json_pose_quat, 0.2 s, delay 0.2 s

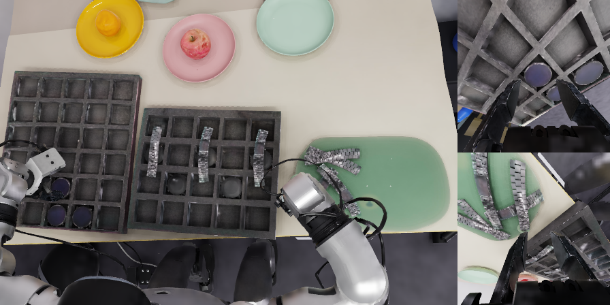R 227 -217 76, 5 3 -100, -64 77 0, 37. L 256 351 54, -1 0 -100, -74 -68 1, 57. Camera 147 -203 867, 22 16 -96, 2 -99 -16
{"right": {"position": [0.227, -0.217, 0.076], "rotation": [0.028, -0.342, 0.939, 0.008], "gripper": 0.037}, "left": {"position": [0.256, 0.351, 0.054], "rotation": [0.002, 0.915, -0.402, -0.002], "gripper": 0.057}}

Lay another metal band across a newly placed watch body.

{"right": {"position": [0.226, -0.250, 0.070], "rotation": [0.030, -0.345, 0.938, -0.002]}, "left": {"position": [0.257, 0.351, 0.054], "gripper": 0.058}}
